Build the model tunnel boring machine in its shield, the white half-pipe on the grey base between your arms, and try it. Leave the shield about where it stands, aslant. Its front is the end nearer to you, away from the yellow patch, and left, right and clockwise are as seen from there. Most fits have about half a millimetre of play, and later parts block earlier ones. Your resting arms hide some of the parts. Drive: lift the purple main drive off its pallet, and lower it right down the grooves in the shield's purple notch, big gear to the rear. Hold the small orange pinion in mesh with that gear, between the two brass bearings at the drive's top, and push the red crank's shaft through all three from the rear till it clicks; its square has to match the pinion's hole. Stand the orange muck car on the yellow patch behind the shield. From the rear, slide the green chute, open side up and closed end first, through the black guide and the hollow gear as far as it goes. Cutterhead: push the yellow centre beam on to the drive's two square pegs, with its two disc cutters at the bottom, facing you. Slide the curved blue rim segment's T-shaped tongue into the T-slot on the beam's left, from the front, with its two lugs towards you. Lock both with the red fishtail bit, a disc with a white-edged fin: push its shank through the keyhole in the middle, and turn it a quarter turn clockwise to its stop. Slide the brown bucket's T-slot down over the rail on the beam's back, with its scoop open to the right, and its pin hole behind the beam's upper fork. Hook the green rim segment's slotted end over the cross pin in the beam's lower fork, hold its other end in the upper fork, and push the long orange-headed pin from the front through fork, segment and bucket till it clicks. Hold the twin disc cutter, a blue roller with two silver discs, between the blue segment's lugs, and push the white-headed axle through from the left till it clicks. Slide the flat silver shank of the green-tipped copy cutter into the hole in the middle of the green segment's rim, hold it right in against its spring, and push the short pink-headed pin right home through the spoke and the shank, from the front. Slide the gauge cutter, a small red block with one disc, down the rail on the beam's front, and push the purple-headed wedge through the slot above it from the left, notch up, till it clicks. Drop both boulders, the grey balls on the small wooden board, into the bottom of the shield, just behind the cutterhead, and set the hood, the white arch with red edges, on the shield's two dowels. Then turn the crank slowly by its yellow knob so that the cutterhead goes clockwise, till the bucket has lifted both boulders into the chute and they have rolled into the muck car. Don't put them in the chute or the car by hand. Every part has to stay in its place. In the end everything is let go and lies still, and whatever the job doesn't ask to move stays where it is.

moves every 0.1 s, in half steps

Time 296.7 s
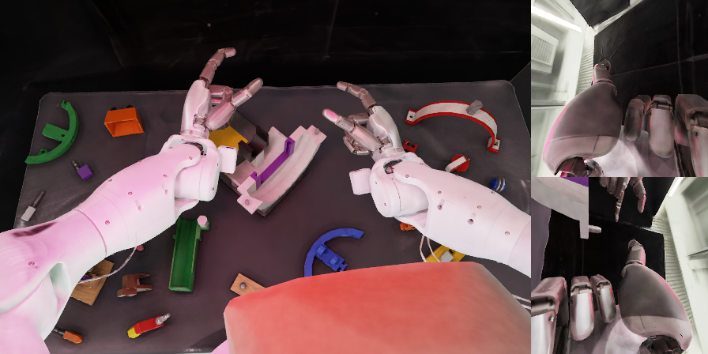C568 R535655351411492544464455418095e614617256 L494639356586485548459535584095e423606257

R516506483503492490500 L481500482499504506500
R531512467506486480500 L461500466501506514500
R548518454508482473500 L436500450502508522500
R555518445511476467500 L421500435502510528500e426468431
R552516450509480471500 L410500426503510532500e425466417
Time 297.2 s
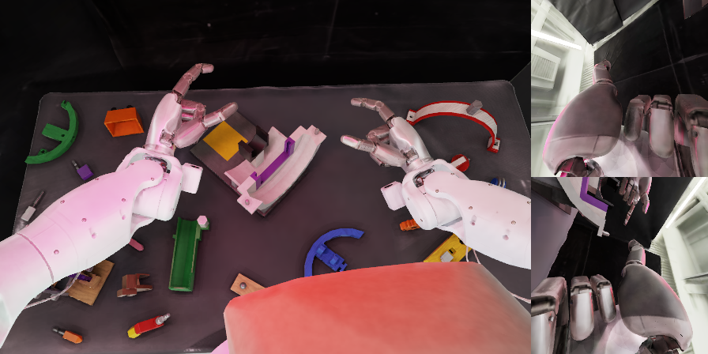C568 R545659339405510529470469410095e623610251 L481639343592501540461526588095e411599246

R544514458508484475500e535484465 L404502421505508535500
R533512465508486479485e529492468 L414502428507508533500
R533514469504488482485 L422500433509508531500
R529512470504488482485 L431500440509508531484
R529510470506488482490 L435502444507508531484
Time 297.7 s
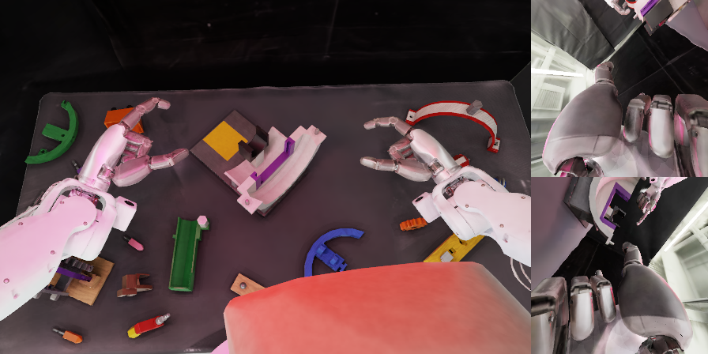C568 R553662330405527517477480405072e630605244 L461640324590527533464507593082e399588227

R529510470506488482485 L436502446507506533484
R529510470506488482489 L438502446507506533490
R529510470506488482486 L438504448507508535486
R529510470506490482490 L440506449507508537489
R527510470506490482485 L442504449507508537485
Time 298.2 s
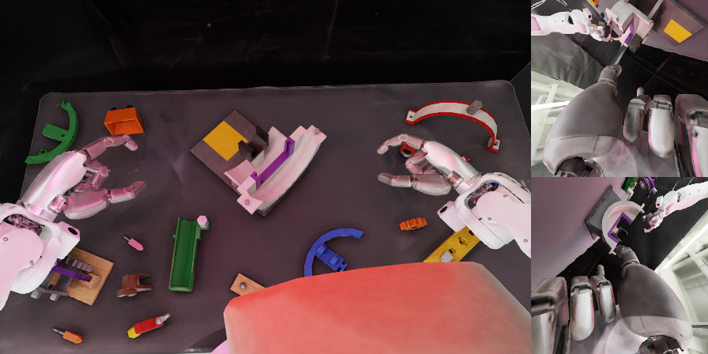C568 R561665322410542509485489402043e635601239 L445641309580553529472490596053e395581210

R527510472504488482489 L444504451505508537489
R529510470504488482487 L444504453505510539482
R531510469506488482491 L446504453505512539486
R540516459508484475500 L440506451502512544500
R549522448509480467500 L436508448500514550500
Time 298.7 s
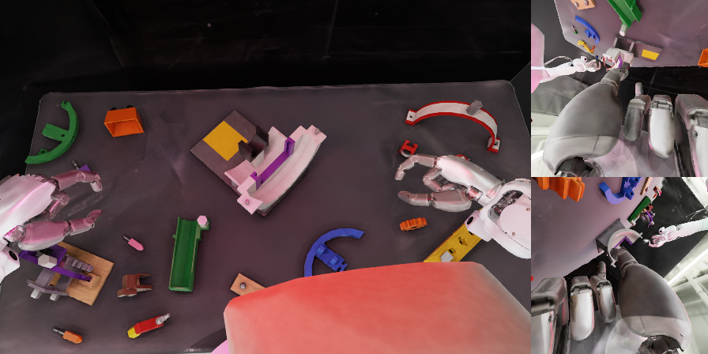C568 R570669311420560499498496400025e639596233 L430643296555580523490479597029e396576195

R553528442509478465500 L428510446497518556500
R555530441511476463500 L423512441497524562500
R540534453509482471500 L425516443493526562500
R525536466506488480500 L428520446489528561500e510468483
R510526483503494490500 L438524456488528551500e504472498
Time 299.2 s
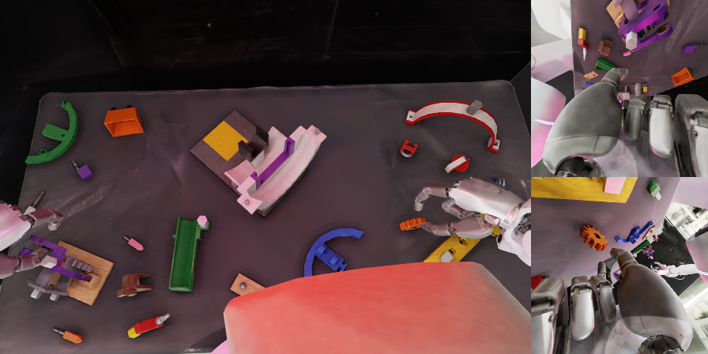C568 R580677299439579493514502401025e641593225 L410646282507599509525489596029e399570186

R500516496 L447530463486524541500
R498508500 L468532479490516525500
L485534491493510511500
L496520496498504504500
L500504498
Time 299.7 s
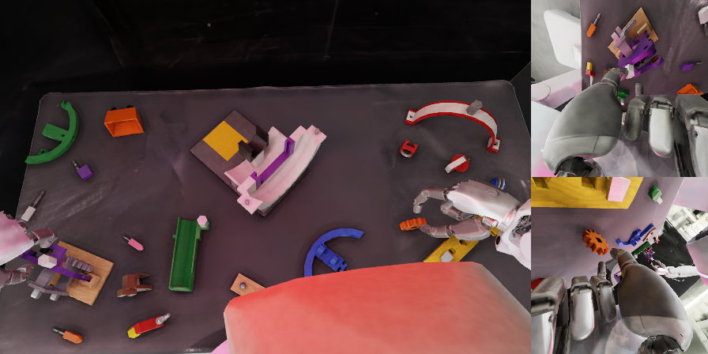C568 R580679299440580493515502401025e641594226 L404653278491600503536500593029e398569188

hold
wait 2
L500512498
L500522498
L502522498
L502520498
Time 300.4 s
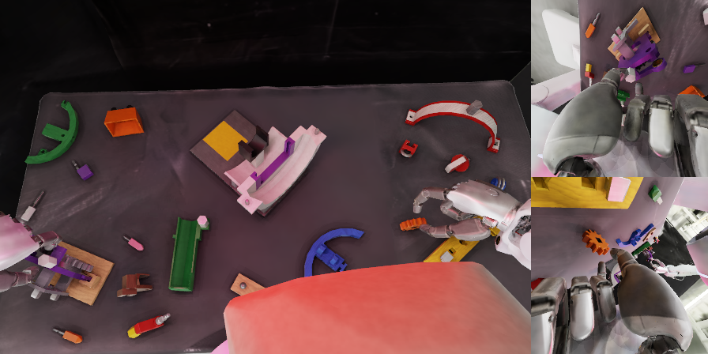C568 R580679299440580493515502401025e641594226 L404657277491600503536500593029e398569190

L500516498
L500514498
L500510500
L502508500e499490510
L502504498500502500490e499488510
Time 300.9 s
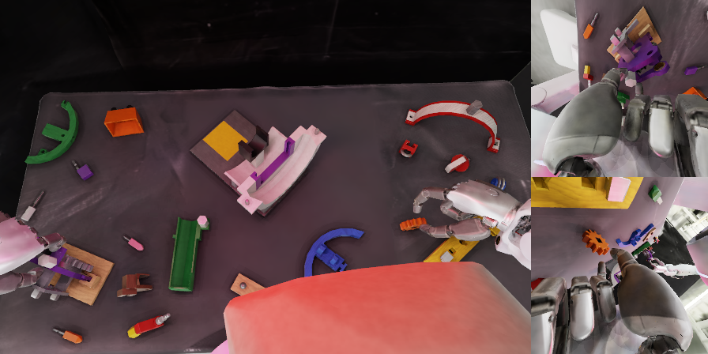C568 R580679299440580493515502401025e641594226 L404660277491600503536500593027e398569191

L502504496498500500490
L500502498500500500490
L500502498500500500494
L502502498500500500493
L502502498500500502493
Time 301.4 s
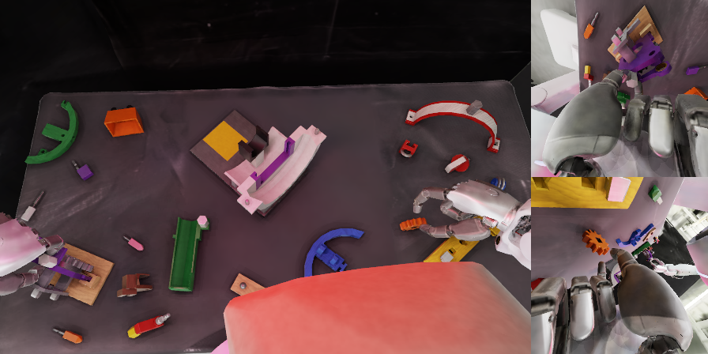C568 R580679299440580493515502401025e641594226 L405660277491600504536500593017e398568192

L500502498500500502493
hold
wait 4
L500488498
L500474498
L500460504
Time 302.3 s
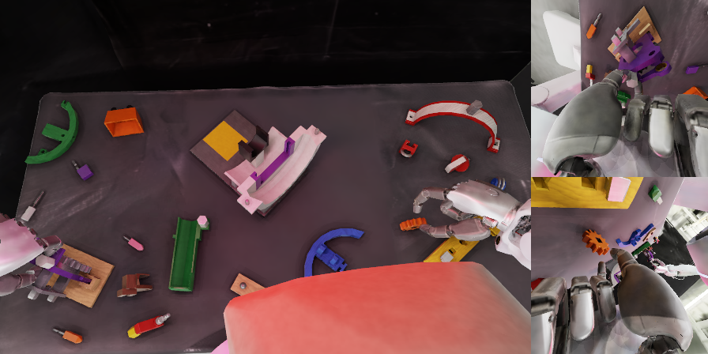C568 R580679299440580493515502401025e641594226 L405657277490599503536501593017e398568191

L501454506
L523462536504490500490
L543472564506482501490
L559486583506478499490
L566500592508476499490
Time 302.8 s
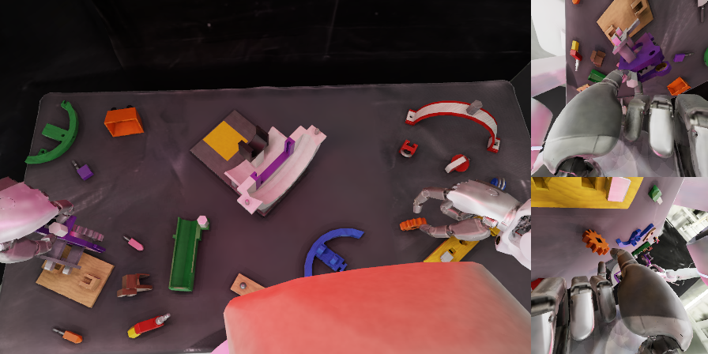C568 R580679299440580493515502401025e641594226 L415650291490599505522497597017e397572196

L574510595510476497490
L576516597508474497490
L578520593508474497490
L578522591508474497490
L567524580506478499490
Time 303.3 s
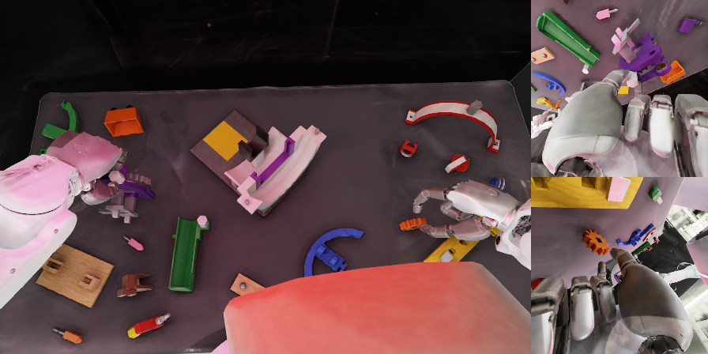C568 R580679299440580493515502401025e641594226 L434656315490599510497490599017e396585218

L558524567506482499490
L537530541504488498490
L520534520
L507520509
L502502502
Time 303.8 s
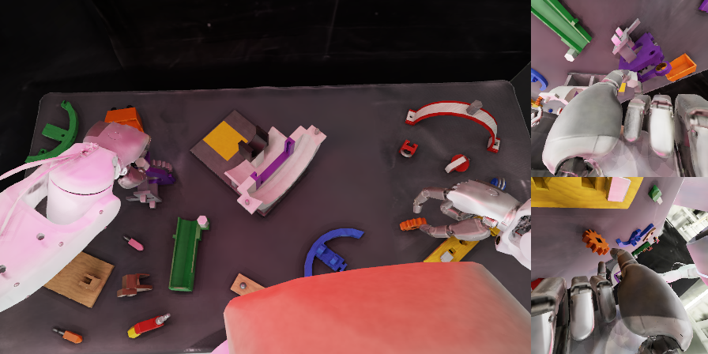C568 R580679299440580493515502401025e641594226 L441662323490599511490488599017e400592229

L500498502
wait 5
L498500502
L498504504500498502490
L500504502
L500506500
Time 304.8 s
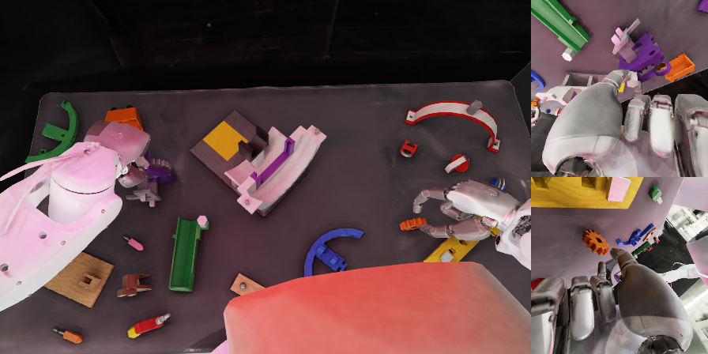C568 R580679299440580493515502401025e641594226 L441663324489599511489487599017e400592229

L500506500
hold
hold
hold
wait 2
L500500500500500500514
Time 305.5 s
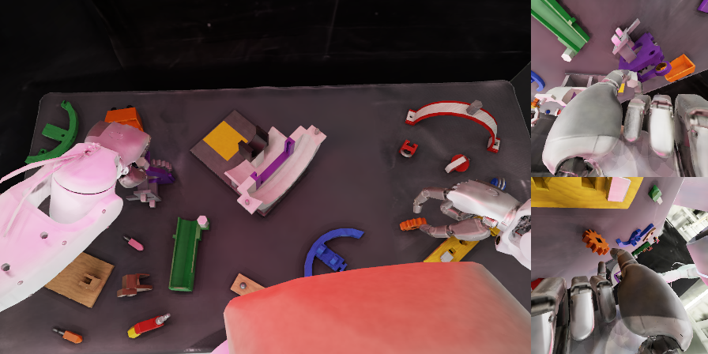C568 R580679299440580493515502401025e641594226 L441663324489599511489488599017e400592229

hold
L498498498500500500510
L496498498
L494482495
L497468494
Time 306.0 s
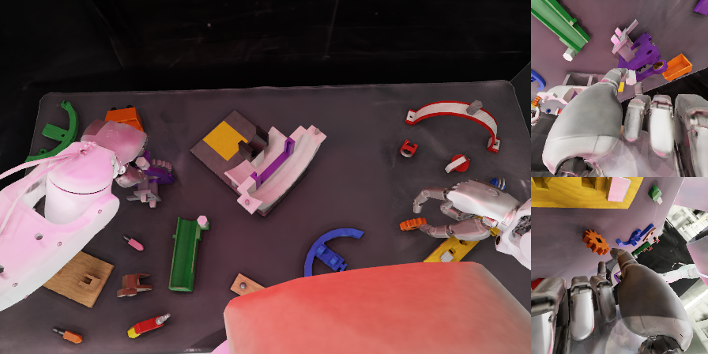C568 R580679299440580493515502401025e641594226 L440660323489599512489487599026e399591228

L500462498497512506500
L504460500495524512500
L508470503494540518500
L510482503494550522500
L510490501496556518500
